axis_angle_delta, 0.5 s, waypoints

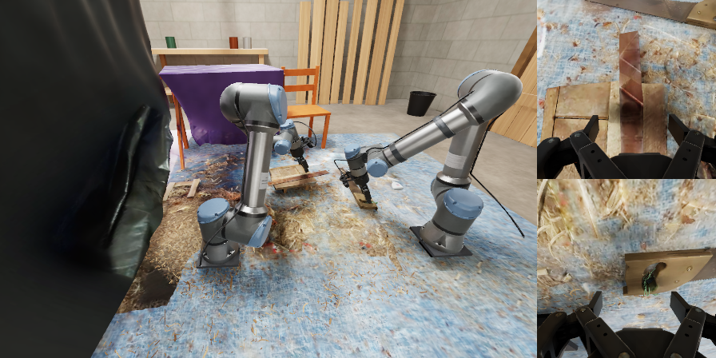R 290 -276 76, -6 -43 -90, 99 -14 0, 88. L 507 29 142, 11 -40 -91, -97 -22 -2, 88. Camera -596 306 780, 84 -5 -54, -6 -100 0

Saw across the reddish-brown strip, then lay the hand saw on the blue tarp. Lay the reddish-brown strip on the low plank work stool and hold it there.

right position: 0.0 0.2 2.9; rotation: -0.66 0.74 0.09 0.4
left position: 0.1 -0.1 3.0; rotation: 0.72 -0.70 -0.01 0.5
